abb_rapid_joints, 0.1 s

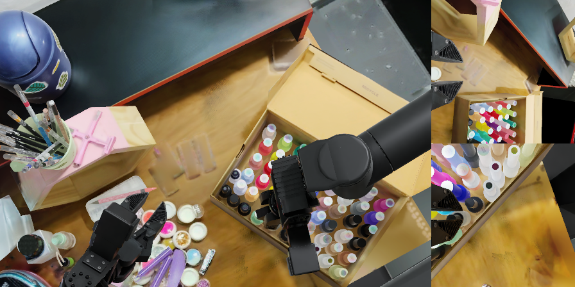R joints -72 -28 105 -117 18 18 74, 250 20 66, -13 3 -99, 25 97 0, 13. L joints 32 68 27 -142 50 49 -26, 358 218 219, 41 -58 -71, -82 -57 -1, 29. Camera 220 161 1203, 19 -9 -98, -42 -91 0
T_ROB_R: MoveAbsJ [-71.7,-28.0,105.1,-117.1,17.7,18.2,73.7], vmax, fine, tool0;
T_ROB_R: g_MoveTo 12.8;
T_ROB_L: MoveAbsJ [32.4,68.4,27.0,-141.7,50.4,48.9,-26.2], vmax, fine, tool0;
T_ROB_L: g_MoveTo 28.5;

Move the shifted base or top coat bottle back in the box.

T_ROB_R: MoveAbsJ [-71.3,-27.9,105.3,-116.7,17.8,17.7,73.3], vmax, fine, tool0;
T_ROB_R: g_MoveTo 0.0;
T_ROB_L: g_MoveTo 29.0;
